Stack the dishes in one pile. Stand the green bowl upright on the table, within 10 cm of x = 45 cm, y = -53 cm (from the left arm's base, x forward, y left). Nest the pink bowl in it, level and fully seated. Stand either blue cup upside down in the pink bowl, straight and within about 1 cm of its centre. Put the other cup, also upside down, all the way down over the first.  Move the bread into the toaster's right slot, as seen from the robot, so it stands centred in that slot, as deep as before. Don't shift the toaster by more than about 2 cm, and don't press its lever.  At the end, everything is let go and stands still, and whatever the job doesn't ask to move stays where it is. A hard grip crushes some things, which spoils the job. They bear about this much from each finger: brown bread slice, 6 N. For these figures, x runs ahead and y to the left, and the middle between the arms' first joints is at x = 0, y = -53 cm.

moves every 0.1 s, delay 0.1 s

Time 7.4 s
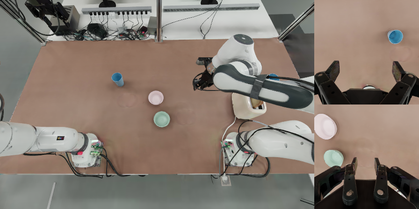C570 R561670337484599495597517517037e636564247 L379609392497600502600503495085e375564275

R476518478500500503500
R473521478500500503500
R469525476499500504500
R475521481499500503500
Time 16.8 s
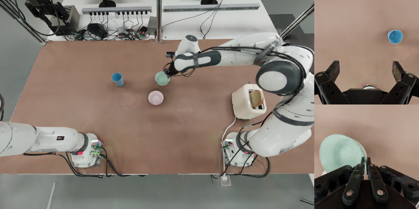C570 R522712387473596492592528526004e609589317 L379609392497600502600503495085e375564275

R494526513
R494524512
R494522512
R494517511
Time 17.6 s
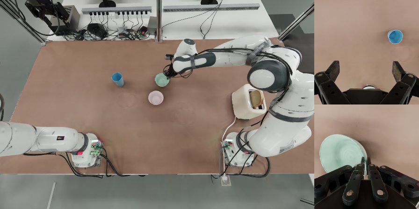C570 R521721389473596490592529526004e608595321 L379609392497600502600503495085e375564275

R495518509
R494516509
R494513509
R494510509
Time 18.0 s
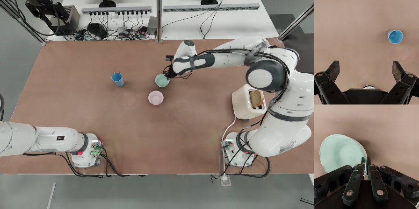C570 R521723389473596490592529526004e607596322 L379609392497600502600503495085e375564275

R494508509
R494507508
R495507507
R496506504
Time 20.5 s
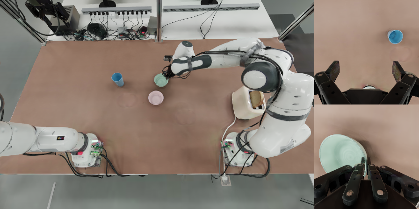C570 R519725391474596492592528527004e605599323 L379609392497600502600503495085e375564275

R501500499500500500527
R500499498500500500514
R498499498
R498498498
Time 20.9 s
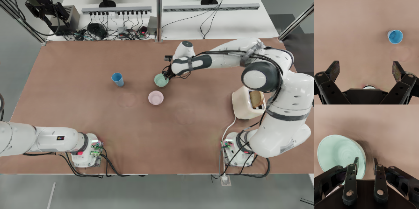C570 R520726391474596492592527527030e605599323 L379609392497600502600503495085e375564275

R498498498
R498498498
R498498498
R498498498
R498498499
R499499499
R502491500 L506506497500499499460
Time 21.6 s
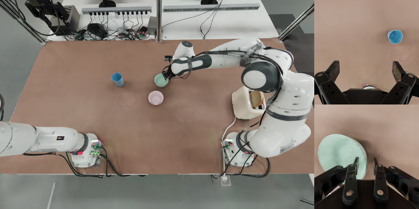C570 R520726391474596492592527527030e605598323 L379609392497600502600503495085e375564275

R505483501 L512511494500499499460
R510470501 L522520488500498498460
R517460500 L531527484501497497467
R520458498 L532527480501497497482
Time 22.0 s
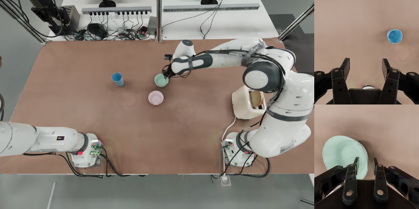C570 R520722392474596493592527527030e606596322 L381612392497600501600503495049e375563274

R526457495 L533527475501496496492
R529458492 L534527473502496496500
R532460490 L535527472502496496500
R525470489 L526520476502496497500
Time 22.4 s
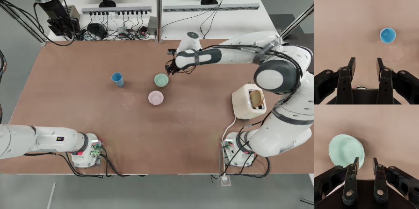C570 R527710393475597494593525527030e611589317 L391621388499600500600501498036e376563270

R526470488497499502500 L526521476502496496500
R527470487497498503500 L528522476502496496500
R530467487498498503500 L532526474502496495500
R524472489498498503500 L526520478502496496500
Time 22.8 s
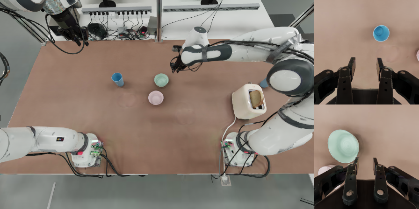C570 R535701392476597494593525526030e615582312 L400628383502600501600498500036e376562265

R526471487498498503500 L527520477502496497500
R527470486498498503500 L528521476502496496500
R531467486498498503500 L532524475502496496500
R524472488499498503500 L525519478502496496500
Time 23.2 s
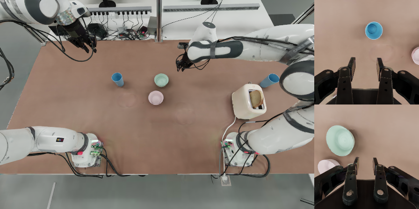C570 R543694390476597494594525525030e620577306 L408635378504600501600496503036e377562261

R526471488499498503500 L526519478502496497500
R527470486499498504500 L527520477502496496500
R530467486498497504500 L532523475502495496500
R524472488499498504500 L525518479502496496500
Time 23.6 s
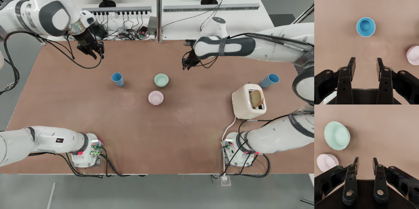C570 R552687388477597493594524525030e623572299 L416642373507600501600493505036e377562258

R525471489499498504500 L525519478501496496500
R526470488499498504500 L526520478502496496500
R529467487499497504500 L530523476502495496500
R523472490499498504500 L524517479502496497500
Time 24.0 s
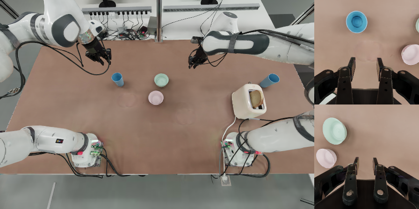C570 R561679386477597493594524525030e626568292 L425650369509600502599491508036e378562256

R522472491500498504500 L524518478502496497500
R521472491500498504500 L526519478502496496500
R523470490500497504500 L530522477502495496500
R517475492500497505500 L523517480501496497500
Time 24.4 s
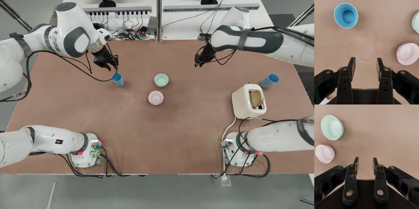C570 R569673384477597493594524525030e628566285 L433657364511599502599489510036e378563255

R513477493500497505500 L523519480501496497500
R509481494499498505500 L525520481501496496500
R508482494499498505500 L530524480501495495500
R504485496499497505500 L524520483501496496500
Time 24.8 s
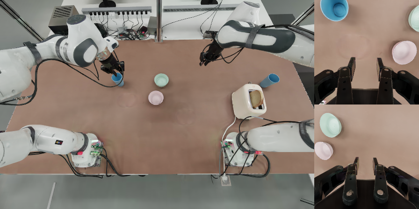C570 R575668382478597493594523525030e630564280 L441663359513599503598486513036e379563255

R501488497500497505500 L525522484501496497500
R498490498500497505500 L527525484501496496500
R496492498500497505500 L532529483500495496500
R496492498500497505500 L526524486500496496500
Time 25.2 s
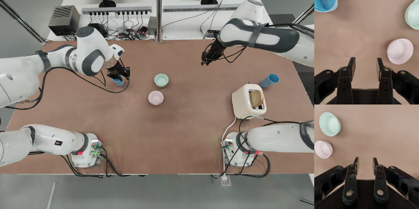C570 R577666382478597493594523525030e630564279 L448670354516599505597484515036e380563255

R496492499500497505500 L527525487499496496500
R497492499500498504500 L528527487500496496500
R499494499500499503500 L531531485500495496500
R499496500 L526525487500496497500
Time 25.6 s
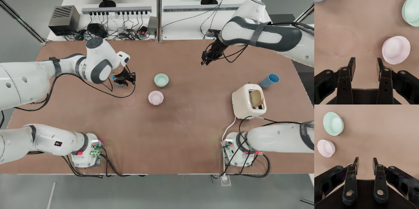C570 R576665381475596492593527527030e630564278 L456678351518598506597481518036e382563258

L526527487499496496500
L527528488499496496500
L530532487499496496500
L524526488499496497500
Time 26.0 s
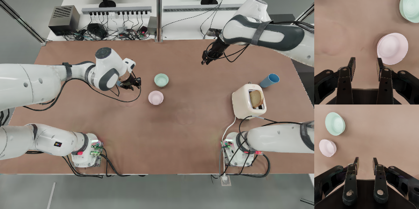C570 R576664381474596492592528527030e630564277 L464686347520598506596479520036e385563264

L524530489499496497500
L523532491500496497500
L525537491501496497500
L520530492501497498500
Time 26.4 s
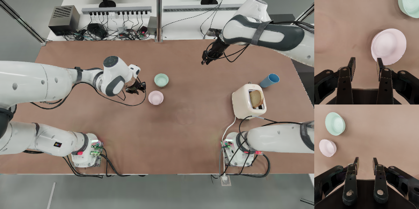C570 R576664381474596492592528527030e630564277 L471695344524597506594476524036e388564272

L518530494500498498500
L514528497
L513525499500498498500
L512523500
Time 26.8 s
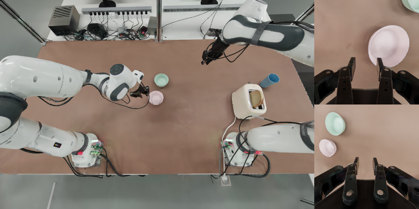C570 R576664381474596492592528527030e630564277 L476704342525597507593474525036e391567281

L511519501
L509513502
L509510503
L508508503
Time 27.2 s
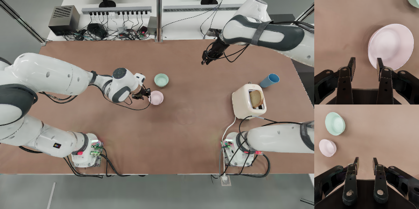C570 R576664381474596492592528527030e630564277 L478710341526596506593473526036e394569287

L507508503
L507509503
L507509503501499499500
L507509503
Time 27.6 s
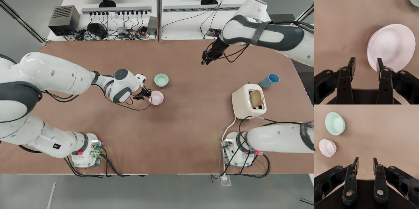C570 R576664381474596492592528527030e630564277 L479713341526596506593473526036e395570289

L506506503
L505503502
L504501503
L504500503
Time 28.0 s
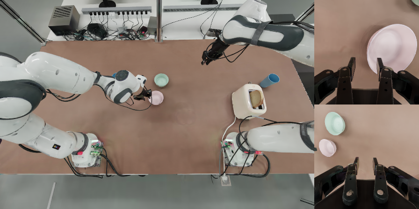C570 R576664381474596492592528527030e630564278 L479715341527596506592473527036e396571291

L503499502
L503500502
L503500501
L502500501
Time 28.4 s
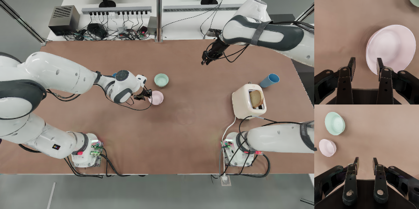C570 R576664381474596492592528527030e630564278 L480714342527596507592472527036e396572291

hold
hold
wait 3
L501506500
L503511501
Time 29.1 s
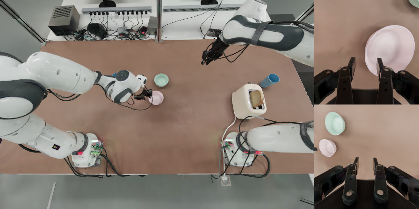C570 R576664381474596492592528527030e630564278 L480714342527596507592472527036e397572291

L505517501
L507521501
L508522501
L508522502
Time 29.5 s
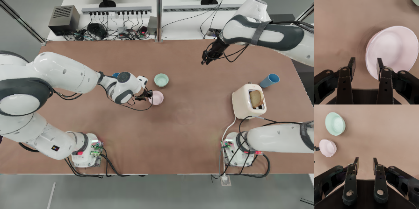C570 R576664381474596492592528527030e630564278 L481719342527596508592472527036e399574294

L506515502
L503508502
L502502501
hold
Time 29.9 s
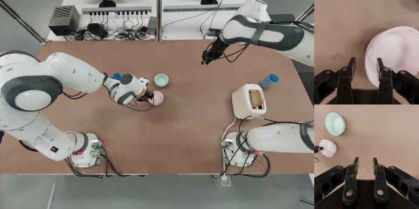C570 R576664381474596492592528527030e630564278 L483724343527596507592472527036e402577298

L500497500500500500464
L499498500500500500464
L499498500500500500464
L499498500500500500479
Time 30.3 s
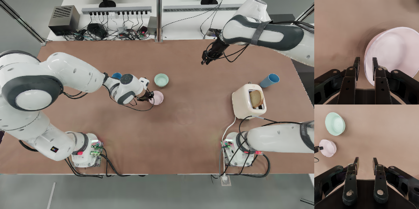C570 R576664382473596492592528527030e630564278 L483724343527596507592472527013e402577298

L499498500500500500494
L498498500
L498498500
L498498500
L499498500
L498498500
L498498500
L499498499
L499491499
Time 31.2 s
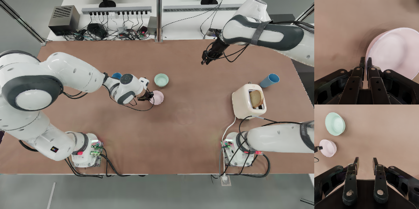C570 R576664382473596492592528527030e630564278 L483724343527596507592472527003e402577298

L499484498
L499468500500498501497
L497456501500496501497
L500444509500492501497
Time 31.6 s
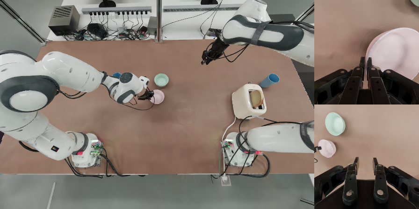C570 R576664382473596492592528527030e630564278 L484719344528596508592471527003e400575296

L502437516499489501497
L508441529499487501497
L514449540499487501497
L518467546498488500497
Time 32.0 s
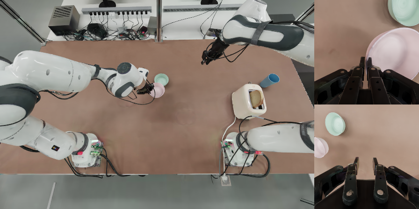C570 R576664381473596492592528527030e630564278 L485701350526596512589471536003e395569286

L519484549498489500497
L519497547498491501497
L522511546498491501497
L525521545497492501497
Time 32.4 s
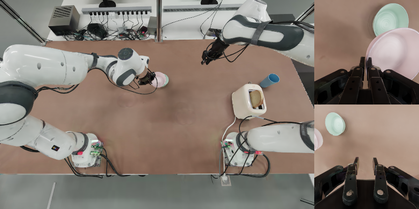C570 R576664381473596492592528527030e630564278 L487691363525596515584471546003e395570288

L526526543497492501497
L521524531498495501497
L518528524498495501497
L514529517499496501497
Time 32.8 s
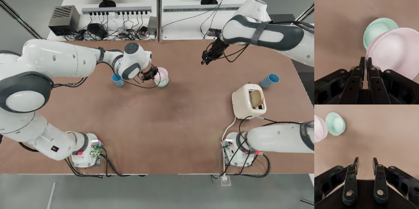C570 R576664381473596492592528527030e630564278 L492695374524596516580471552003e399575296

L512528514499496501497
L511527513500496501497
L511524512500497501497
L510520511
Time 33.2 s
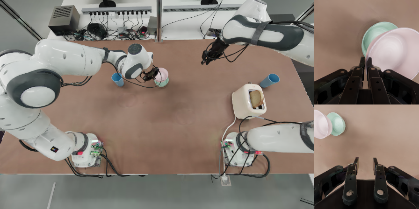C570 R576664381473596492592528527030e630564278 L493701377523596515578473556003e402578300

L510519509
L509518508
L508519506
L508520506
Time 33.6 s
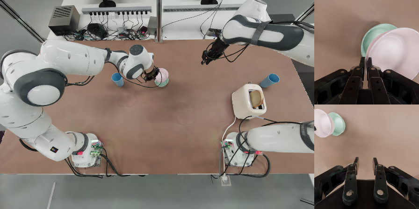C570 R576664381473596492592528527030e630564278 L493703378522596515578473557003e403580302

L508521506
L508518506
L508515505
L507512505
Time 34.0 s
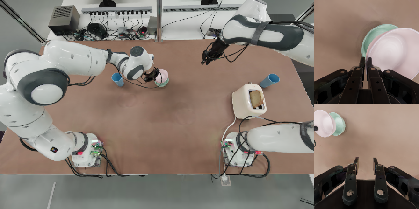C570 R576664381473596492592528527030e630564278 L494706378522596515578473557003e404581303

L507511505
L507510505
L507510505
L507510504
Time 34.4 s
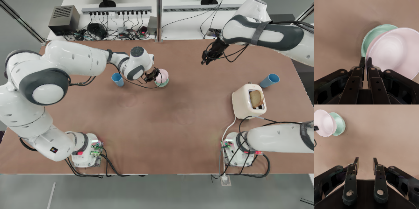C570 R576664381473596492592528527030e630564278 L494707379522596515578473557003e404582303

L505508503
L503505503
L500501502
L499498501
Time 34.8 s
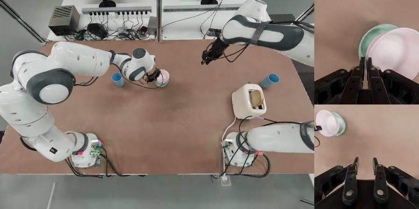C570 R576664381473596492592528527030e630564278 L496709380522596515578473557003e406584305

L498497500
L498497499
L498498498
L498498498
L498498498
L498498498
L498498498
L498498498
L498498498
L498499498
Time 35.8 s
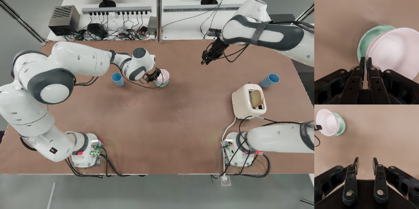C570 R576664381473596492592528527030e630564278 L496709380522596516578473557003e407584305

L497499498
L497500497
L497500497
L498501498
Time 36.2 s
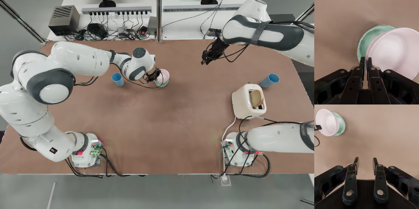C570 R576664382473596492592528527030e630564278 L496709380522596516578473557003e406584305

L499500499
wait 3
L500507500
L499514499
L500521499
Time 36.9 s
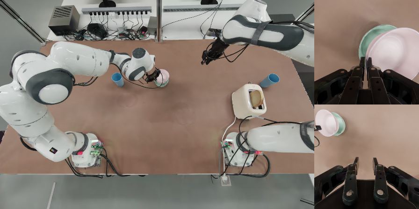C570 R576664382473596492592528527030e630564278 L495709379522596516578473557003e406583305

L501527501
L504530504
L506531505
L507525506
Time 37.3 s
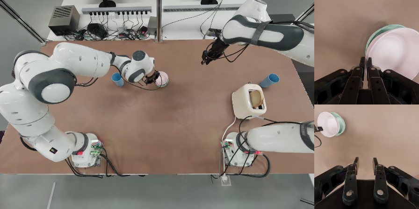C570 R576664382473596492592528527030e630564278 L493714378521597514578475557003e407584306

L508518505
L508511506
L508507506
L508506506502499498527
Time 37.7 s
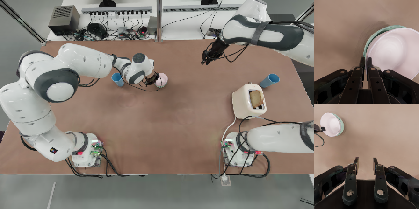C570 R576664382473596492592528527030e630564278 L493718378521597514578475557003e408586307

L508506506502499498527
L508506505502499499527
L506506504501500499515
L504504503
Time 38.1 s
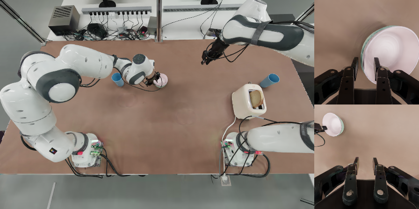C570 R576664382473596492592528527030e630564278 L494719378522596516577473557028e409587307

L502502503
L500500503
L500499501
hold
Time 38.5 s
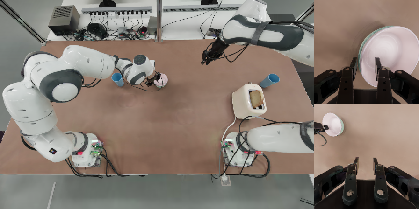C570 R576664382473596492592528527030e630564278 L495720379522596516577472557029e410588308

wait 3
R509502500500500499507 L497491498
R518503500500501498507 L495483497
R533505500500501497507 L492474495495500501500
R546507499500502496500 L490467493491499501500
